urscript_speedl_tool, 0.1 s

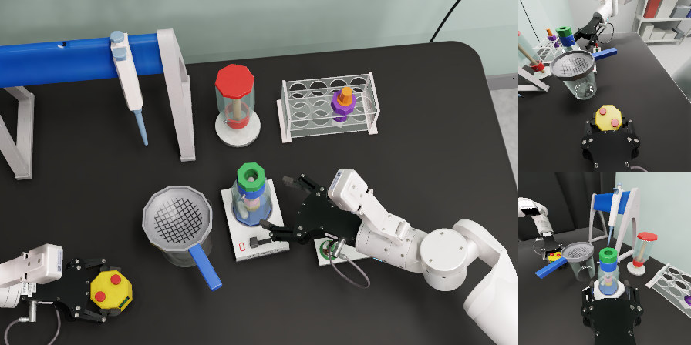R 33 902 335, -85 30 44, 46 0 89, 71. L -227 954 213, 82 57 8, 10 0 -99, 56. Camera 1007, 0 92 39, 100 0 0

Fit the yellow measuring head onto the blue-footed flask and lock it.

speedl(in_tool([0.000, 0.000, 0.000, 0.00, 0.00, 0.00]), a=5) # right
rq_move(0) # right
speedl(in_tool([0.169, -0.006, -0.097, 0.20, -0.01, -0.13]), a=5) # left
rq_move(97) # left
